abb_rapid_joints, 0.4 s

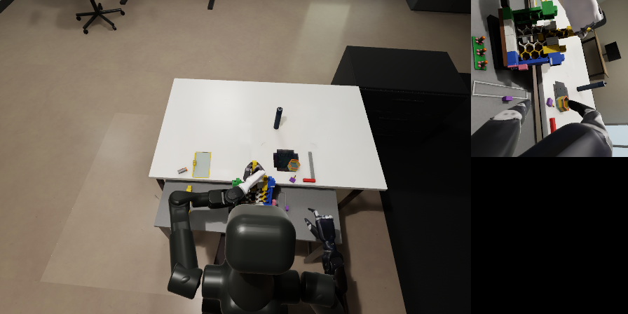R joints 19 -28 -10 -40 -39 -1 1, 315 -258 176, 73 55 -41, 56 -12 82, 47, tips -10 79 175, -10 141 187, -17 88 124, -37 96 123, -56 103 119. L joints -67 27 -81 -2 119 4 -30, 551 -12 199, 99 12 3, 12 -99 -9, 19, tips -10 99 164, -12 146 168, 6 108 114, 22 106 114, 43 109 112. Camera -90 49 1281, 53 3 -85, 6 -100 1
T_ROB_R: MoveAbsJ [19.5,-28.4,-9.5,-39.7,-39.5,-1.1,0.8], vmax, fine, tool0;
T_ROB_R: g_MoveTo 46.6;
T_ROB_R: Set_thumb [-9.7,78.8,174.8];
T_ROB_R: Set_index [-10.4,141.0,187.2];
T_ROB_R: Set_middle [-16.8,88.4,124.3];
T_ROB_R: Set_ring [-36.7,96.4,123.3];
T_ROB_R: Set_little [-56.1,102.9,119.4];
T_ROB_L: MoveAbsJ [-67.4,26.8,-81.1,-2.3,118.7,4.2,-30.0], vmax, fine, tool0;
T_ROB_L: g_MoveTo 18.9;
T_ROB_L: Set_thumb [-10.4,98.8,164.4];
T_ROB_L: Set_index [-11.8,146.1,168.1];
T_ROB_L: Set_middle [6.1,108.5,113.8];
T_ROB_L: Set_ring [22.4,106.3,113.7];
T_ROB_L: Set_little [42.8,108.7,112.5];

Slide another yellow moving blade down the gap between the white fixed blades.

T_ROB_R: g_MoveTo 50.1;
T_ROB_R: Set_thumb [-9.7,79.5,174.6];
T_ROB_R: Set_index [-10.4,140.3,187.2];
T_ROB_L: MoveAbsJ [-66.0,26.5,-82.3,-2.8,119.8,4.2,-30.6], vmax, fine, tool0;
T_ROB_L: g_MoveTo 0.0;
T_ROB_L: Set_thumb [-10.3,98.2,164.5];
T_ROB_L: Set_index [-11.8,145.5,168.0];
